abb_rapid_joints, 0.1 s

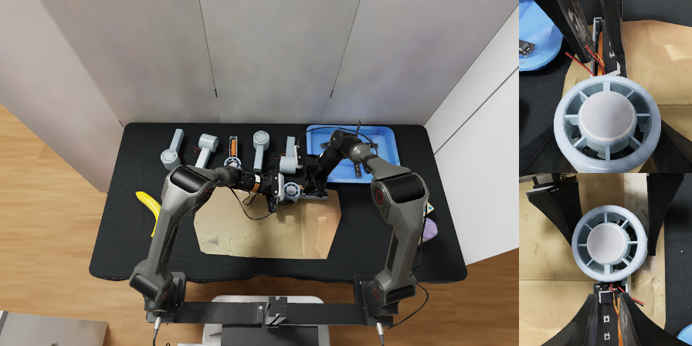R joints 16 119 -80 26 65 -84, 325 -118 71, -24 36 -90, 97 0 -26, 13. L joints -30 134 -70 83 -48 -35, 323 -66 31, 0 -85 -53, -100 1 -1, 59. Camera -110 30 1013, 46 1 -89, 2 -100 0
T_ROB_R: MoveAbsJ [15.9,119.0,-80.0,25.9,65.4,-84.0], vmax, fine, tool0;
T_ROB_R: g_MoveTo 13.0;
T_ROB_L: MoveAbsJ [-30.1,133.9,-70.2,83.0,-47.7,-35.2], vmax, fine, tool0;
T_ROB_L: g_MoveTo 59.0;

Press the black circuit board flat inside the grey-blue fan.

T_ROB_R: MoveAbsJ [15.6,119.9,-80.5,26.0,66.1,-83.6], vmax, fine, tool0;
T_ROB_R: g_MoveTo 13.7;
T_ROB_L: MoveAbsJ [-30.2,134.1,-70.6,84.7,-47.4,-37.3], vmax, fine, tool0;
T_ROB_L: g_MoveTo 17.6;
